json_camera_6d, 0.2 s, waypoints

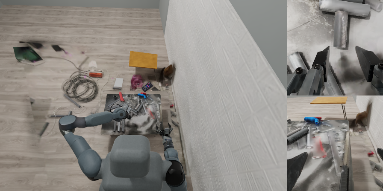R 165 245 1352, -12 -65 75, 99 -9 8, 101. L -141 202 1445, 14 22 97, 91 35 -21, 40. Camera 1403, 1 -51 -86
{"right": {"position": [0.165, 0.245, 1.352], "rotation": [-0.022, -0.758, -0.652, 0.993, -0.094, 0.076], "gripper": 0.101}, "left": {"position": [-0.141, 0.202, 1.445], "rotation": [0.389, -0.908, 0.155, 0.911, 0.354, -0.210], "gripper": 0.040}}

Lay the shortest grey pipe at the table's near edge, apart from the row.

{"right": {"position": [0.165, 0.245, 1.352], "rotation": [-0.022, -0.758, -0.652, 0.993, -0.094, 0.076], "gripper": 0.101}, "left": {"position": [-0.135, 0.188, 1.460], "rotation": [0.440, -0.888, 0.132, 0.885, 0.403, -0.233], "gripper": 0.041}}
